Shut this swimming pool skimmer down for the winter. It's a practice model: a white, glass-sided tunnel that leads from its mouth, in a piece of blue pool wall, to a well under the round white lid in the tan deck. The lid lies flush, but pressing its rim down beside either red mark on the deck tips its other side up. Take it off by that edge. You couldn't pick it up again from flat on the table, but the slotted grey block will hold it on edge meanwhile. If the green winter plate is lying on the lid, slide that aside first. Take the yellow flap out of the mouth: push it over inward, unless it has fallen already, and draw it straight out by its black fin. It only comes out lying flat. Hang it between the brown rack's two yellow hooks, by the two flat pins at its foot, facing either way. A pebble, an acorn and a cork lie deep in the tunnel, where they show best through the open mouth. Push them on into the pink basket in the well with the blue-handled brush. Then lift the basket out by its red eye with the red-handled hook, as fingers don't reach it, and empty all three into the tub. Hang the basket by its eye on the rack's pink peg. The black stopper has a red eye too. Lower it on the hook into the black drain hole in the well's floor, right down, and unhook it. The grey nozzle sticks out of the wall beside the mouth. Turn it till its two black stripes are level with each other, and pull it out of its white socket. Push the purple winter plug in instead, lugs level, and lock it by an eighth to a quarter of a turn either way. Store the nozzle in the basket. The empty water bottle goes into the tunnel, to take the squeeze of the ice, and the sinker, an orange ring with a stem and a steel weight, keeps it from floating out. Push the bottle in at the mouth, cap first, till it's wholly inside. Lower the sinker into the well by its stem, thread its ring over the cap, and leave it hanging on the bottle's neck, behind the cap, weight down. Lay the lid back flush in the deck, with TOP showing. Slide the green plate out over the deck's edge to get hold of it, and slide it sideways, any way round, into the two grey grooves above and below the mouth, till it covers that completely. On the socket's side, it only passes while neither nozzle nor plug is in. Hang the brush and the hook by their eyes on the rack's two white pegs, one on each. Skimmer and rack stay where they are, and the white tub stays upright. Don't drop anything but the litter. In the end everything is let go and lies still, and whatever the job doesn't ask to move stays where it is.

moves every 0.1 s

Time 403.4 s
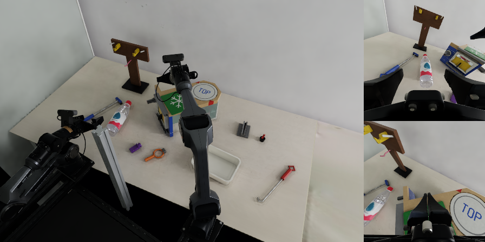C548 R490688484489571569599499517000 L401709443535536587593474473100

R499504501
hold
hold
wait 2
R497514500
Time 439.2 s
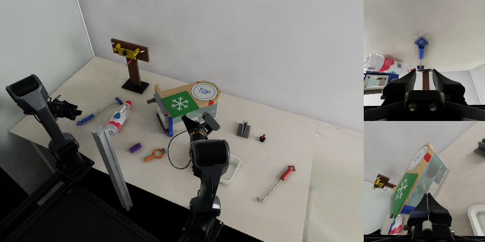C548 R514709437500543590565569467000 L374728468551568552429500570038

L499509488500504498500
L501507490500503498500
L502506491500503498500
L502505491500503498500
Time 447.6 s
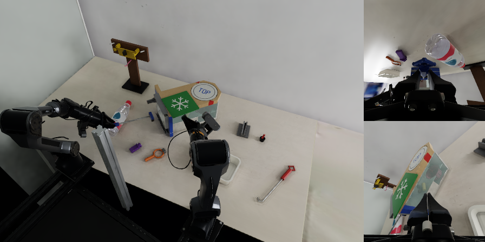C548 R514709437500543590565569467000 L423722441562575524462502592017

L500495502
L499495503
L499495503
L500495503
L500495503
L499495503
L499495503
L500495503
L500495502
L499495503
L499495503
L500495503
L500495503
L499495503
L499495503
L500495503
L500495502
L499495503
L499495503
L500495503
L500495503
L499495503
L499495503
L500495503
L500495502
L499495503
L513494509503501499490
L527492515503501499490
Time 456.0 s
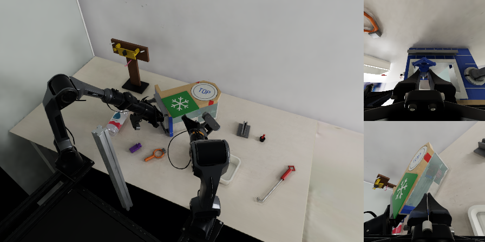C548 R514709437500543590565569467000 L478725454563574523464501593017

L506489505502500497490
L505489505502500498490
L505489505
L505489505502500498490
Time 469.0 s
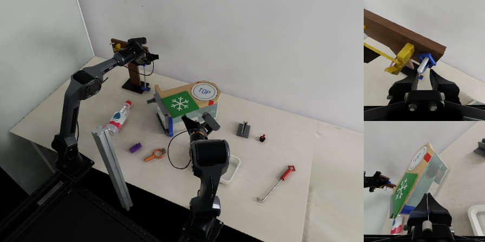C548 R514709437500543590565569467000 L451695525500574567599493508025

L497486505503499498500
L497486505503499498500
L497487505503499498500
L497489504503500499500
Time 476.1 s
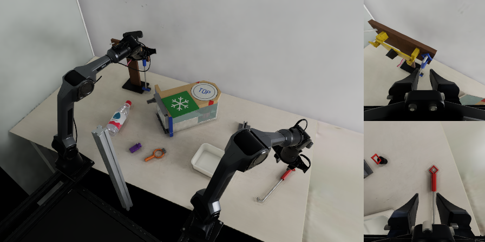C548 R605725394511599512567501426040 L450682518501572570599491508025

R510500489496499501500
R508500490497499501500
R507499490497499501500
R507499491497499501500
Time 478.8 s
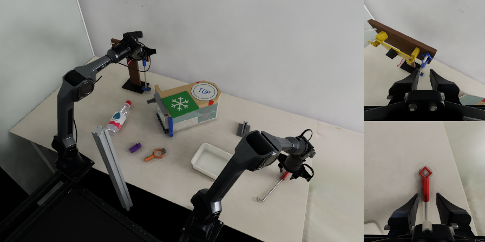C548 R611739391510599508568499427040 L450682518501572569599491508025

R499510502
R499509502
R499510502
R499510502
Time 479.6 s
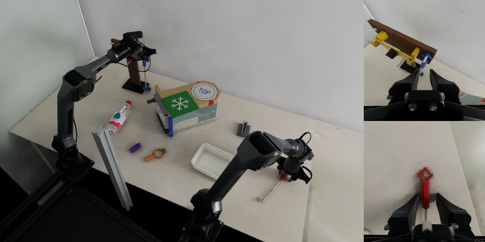C548 R612744392510599507569498427040 L450682518501572569599491508025

R497502501499499500461
R498501501499499500461
R498501501500499500477
R498501501500499500485
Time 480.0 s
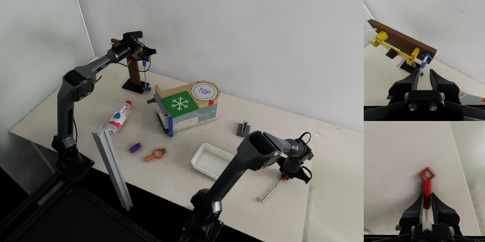C548 R612744392510599508569498428016 L450682518501572569599491508025

R498501501500499500485
R498501501499499500485
R498501500
R498501500
R498501501
R498501501
R498501501
R498501501
R498501501
R498501500
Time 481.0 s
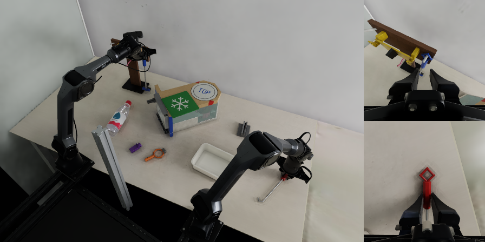C548 R611744392511599507569498428017 L450682518501572569599491508025

R498501500
R498501500
R498501500
R498501500
hold
R497486500
R496470501
R478461506499494501490
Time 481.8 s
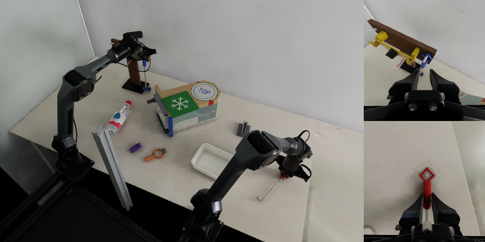C548 R610741393510599507570498429017 L450682518501572569599491508025

R464456511499488501490
R458466513498485500490
R457478511498485501490
R459485510498485500490
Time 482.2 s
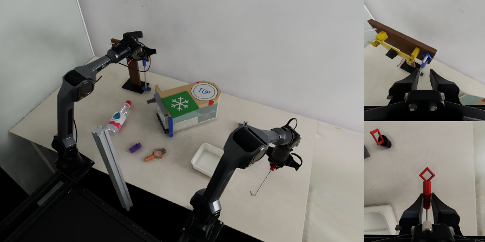C548 R595732397507600507581498441017 L450682518501572569599491508025

R473489506499490500490
R474490506499490499490
R470490507499489499490
R464490509499486499490
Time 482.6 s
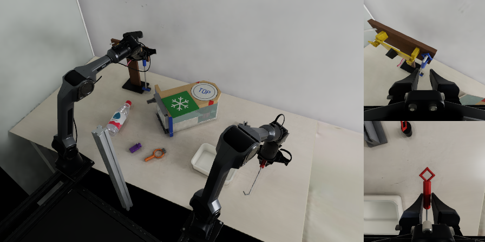C548 R584730400505600506587498451017 L450682518501572569599491508025

R475491507500489499490
R475491507500490499490
R471491507500489499490
R465491508500487499490
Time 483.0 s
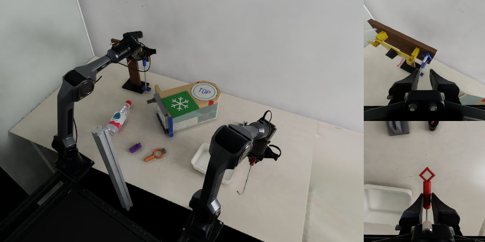C548 R573729402504600505593498463017 L450682518501572569599491508025

R475493506501490498490
R475493506501490498490
R471492507501488498490
R464492508501486499490
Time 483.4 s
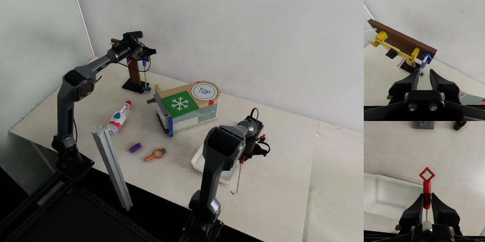C548 R561728404503600506597498476017 L450682518501572569599491508025

R474493506501490499490
R474493505501490499490
R470492505502489499490
R463492506502487499490
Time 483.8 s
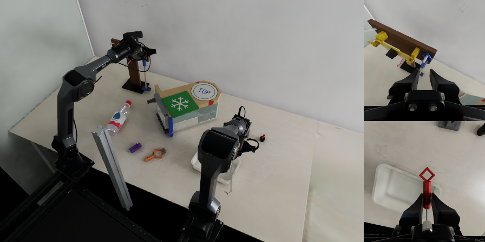C548 R550727405502600506599498489017 L450682518501572569599491508025

R474492505502491499490
R474493504502491499490
R470493504502489499490
R462494504502487500490
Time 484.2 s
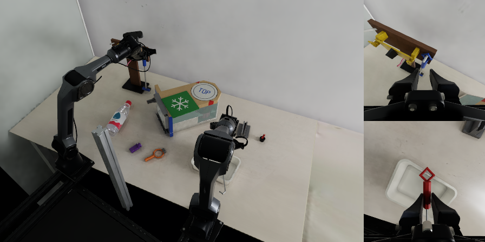C548 R538727405501600507600498503017 L450682518501572569599491508025

R473494503502491500490
R473495503502491500490
R469495503503490500490
R461495502503487500490
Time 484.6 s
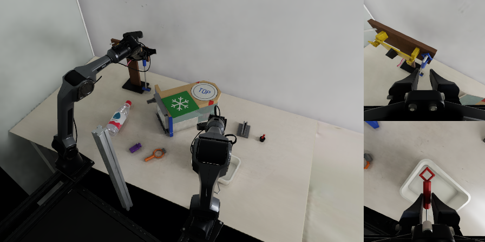C548 R527727405500600507598499517017 L450682518501572569599491508025

R473495502503491500490
R472496502503491500490
R468497502503490500490
R461498501503487501490
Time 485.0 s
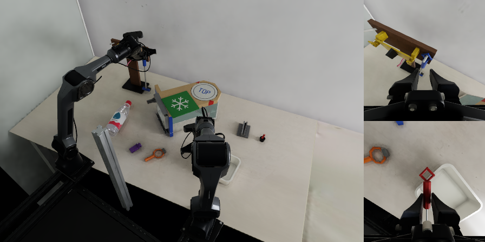C548 R516727404498600508595499531017 L450682518501572569599491508025

R474497501503491500490
R474500501503491500490
R470503501503489501490
R464506501503487501490
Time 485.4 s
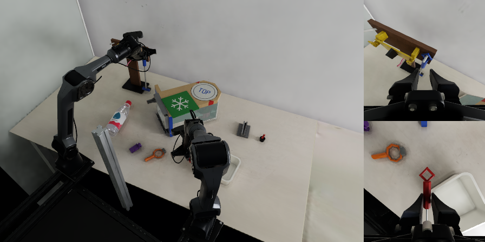C548 R505728403497599510590499543017 L450682518501572569599491508025

R466514501503487500490
R471520501502489500490
R477521501502491500490
R485515503502494500490
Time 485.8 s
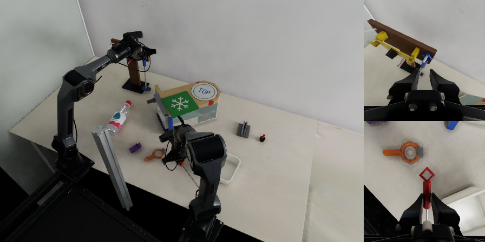C548 R495735402495599511583498555017 L450682518501572569599491508025

R492513504501496500490
R496513504
R498514503
R499510503
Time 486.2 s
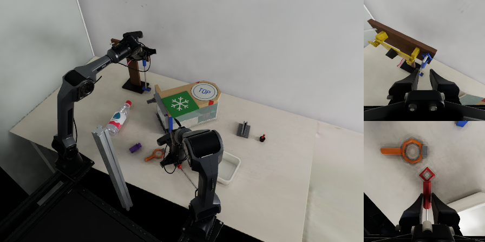C548 R494739402495599511582498557017 L450682518501572569599491508025

R500508504
R500507504
R500508503
R500508503
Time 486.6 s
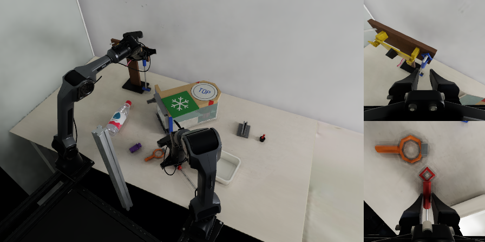C548 R494742402495599511582498557017 L450682518501572569599491508025

R500508503
R500505503
R500502503501499500519
R500501502501500500519
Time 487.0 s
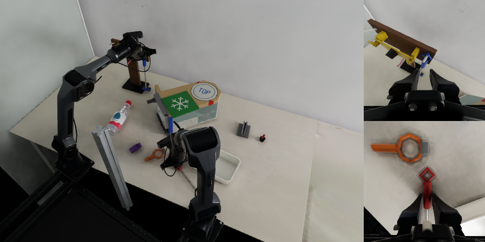C548 R494744402495599512582497558027 L450682518501572569599491508025

R500501502500500500514
R500500502
R500499502
R500499503
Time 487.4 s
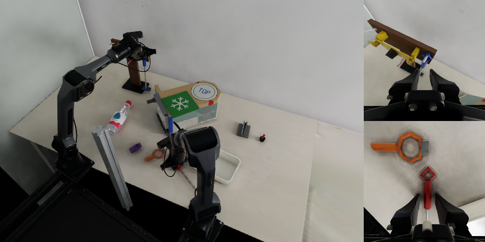C548 R493744402495599511582497558034 L450682518501572569599491508025

R501499503
R500499503
R501499503
R501499503
R501499503
R500499503
R500499503
R500499503
R500499503
R500499503
R500499503
R500499503
R500499502
hold
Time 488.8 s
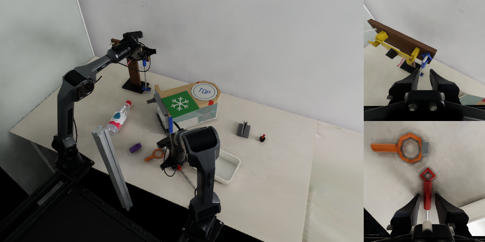C548 R493744403495599512582497558034 L450682518501572569599491508025

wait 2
R502485499
R503470497
R508460501504498499500
R513456505507497497500
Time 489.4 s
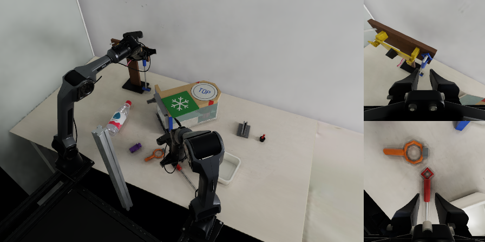C548 R494736402495599513581497559034 L450682518501572569599491508025

R512469506506497497500
R513478511508496495500 L506503486497499498500
R514484514510494494500 L511507472494498496500
R516484517512493494500 L515509461491498494500
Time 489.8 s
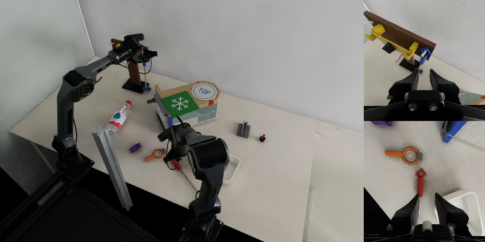C548 R498729405499598520577488563034 L452685513502575567599490509025

R512487515510495496500 L511503468493498495500
R511489516510495496500 L509501467493498495504
R513490517511494495500 L510502464493497495500
R515489520513492494500 L512504458491497494500
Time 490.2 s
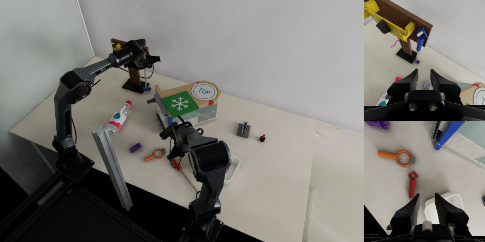C548 R501727410502595530572478566034 L456687503505579561598485512028

R511491514510494495500 L508502468493498495500
R511492514510494495495 L508502468493498495500
R513492516511494495495 L509503464492497495500
R515490519513493495500 L511504458491497495500
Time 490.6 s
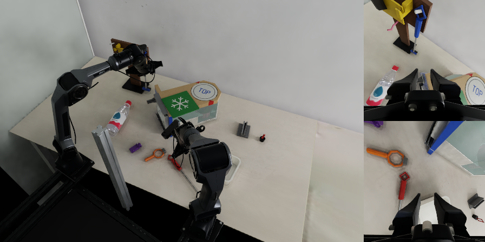C548 R505725415505592540565467568030 L460689492508584554597481515028

R511492514510494496500 L508502467493498496500
R510491514510494496500 L507503467493498496505
R511491516511493495500 L508503464492498495505
R514490519512492494500 L510505457491497495500
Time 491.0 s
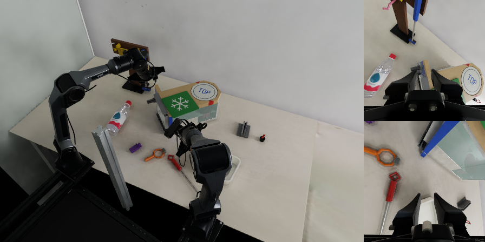C548 R508723420506587549558457569030 L464691481512587547596477518033

R510491514509494496500 L508502468493498496500
R510491514509493496500 L507503467493498496500
R511491515510492495500 L508504464492497496500
R513490518512491495500 L510505457490497495500
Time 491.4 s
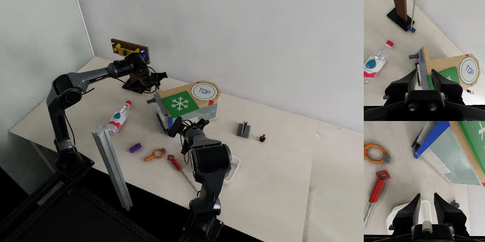C548 R512721425506581558550447569030 L468693470515590541594474522033

R509493513509493496500 L507502467493498496500
R509492514509493496500 L506502467492498497505
R510492515509492496500 L507503464492497497505
R512491517510491496500 L510505457490497496500
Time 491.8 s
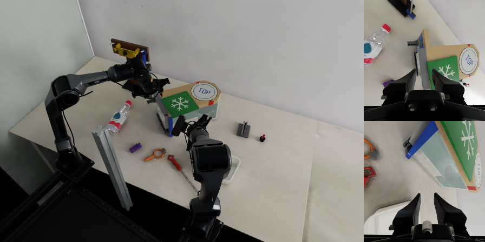C548 R516718430505575566542438566030 L472695459518592533592472527037

R508494512507493497500 L506503467492498497500
R507493512507492496494 L506504468492498498500
R509491514508492496494 L507506464491497498500
R511488517510490495500 L509508458489497498500
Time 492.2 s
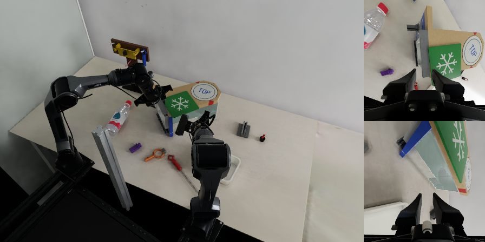C548 R519716434502569572533431564024 L475698449521594526591472531037

R508490513508492497500 L506505467491497498500
R507488514508491497500 L506508468491497499505
R508485517509491497500 L508512466490497500505
R509483519510490497500 L511516462488496501500
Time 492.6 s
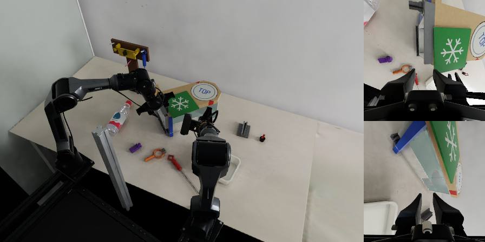C548 R522713439498562578523424561024 L478700438522596517589473537041

R506487514508492498500 L508513471490497501500
R506486514508491497500 L509517472490497502500
R507484515508490497500 L511520470489496502500
R509481517509489496500 L515524466487495502500
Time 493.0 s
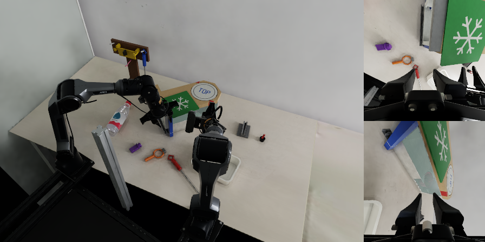C548 R525710444492556583514419556024 L482706429520598507588479543041

R505485512507491498500 L512518473490496501500
R505485512507491498500 L513518475490496501500
R506484513507490498500 L515520473489496501500
R508481516508489497500 L518524469487495502500
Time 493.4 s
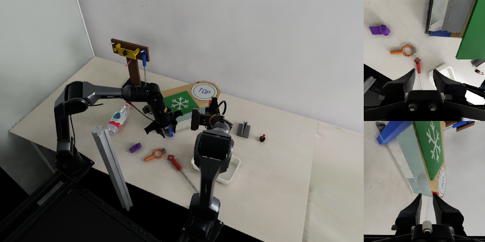C548 R528705448485550585505414551024 L486714420518598496586486549041

R505485511506492498500 L514517476491497501500
R505485510506491498500 L515517477491496501500
R505485510506491498500 L515517477490496501500
R506484510507490498500 L515518477490496501500
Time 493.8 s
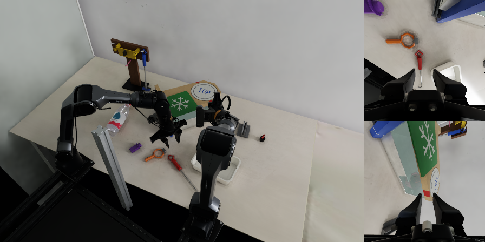C548 R531701453479545587498411545024 L490721413516598487584494554041

R505485508506491498500 L513516479491497501500
R503489506504493498500 L511511484493497500500
R503489505504494498500 L507504490496498500500
R503489505504494499500 L505500494
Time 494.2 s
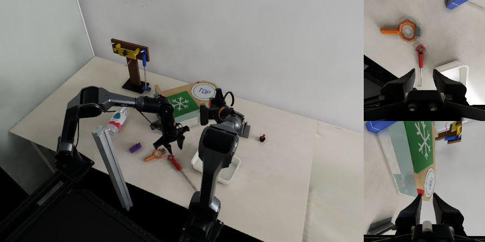C548 R532698455473541587492409540024 L492726409515597481582498557041

R504489505504494499500 L503498496
R503490505504494499500 L502497497
R503491504503495499500 L502498497
R503491503503495499500 L502498497
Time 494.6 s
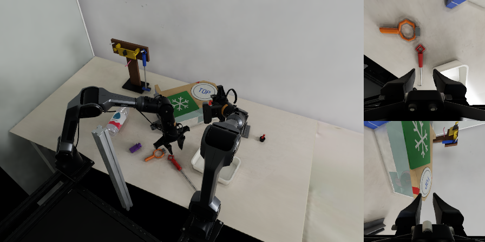C548 R534695457469538587488408536024 L493726409516597481582498557041

R503491503503495499500 L502498497
R503492503503496500500 L501498497
R501495501502497500500 L501498497
R500497500 L501498497
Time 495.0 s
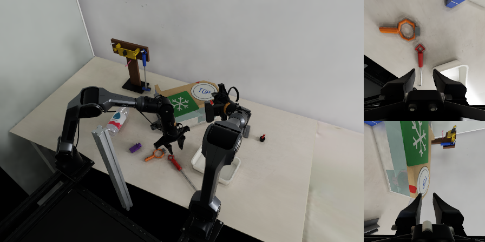C548 R534694458466536587486407534024 L493726409516597481582498557041

R500498499 L501498497
R500497499 L501498497
R500497499 L500499498
R500497499 L500499498
R500497499 L500499498
R500497499 L500499498
R500498499 L500499498
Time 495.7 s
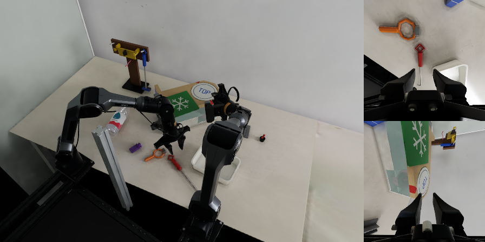C548 R534693458465536587485407533024 L493725408516597481582498557041

R500498500 L500499498
L500499498
hold
hold
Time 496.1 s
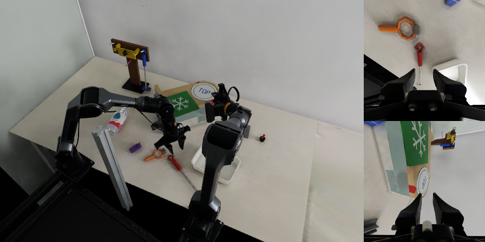C548 R534693458465536587485407533024 L494725408517597481582498557041

hold
hold
hold
L499514494499500501500
L499528489498500502500
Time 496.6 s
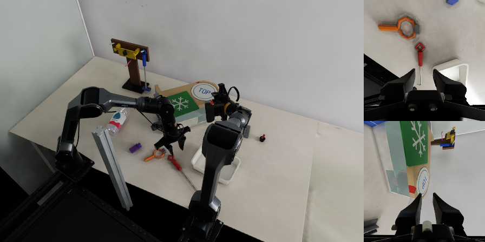C548 R534693458465536587486407533024 L494727407516597480582499557041

L497534487498501503500
L499535489
L500529491
L500520495
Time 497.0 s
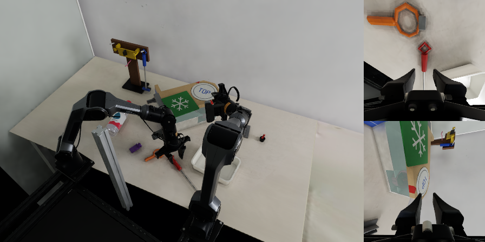C548 R534693458465536587486407533024 L493737403513597478582502557041

L501517497
L501515498
L501515498
L499512498
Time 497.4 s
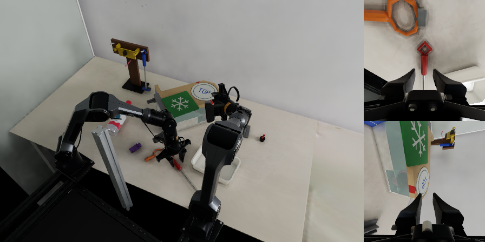C548 R534693458465536587486407533024 L494741402514597478582502557041

L499510498
L499510499
L500511499
L500512499
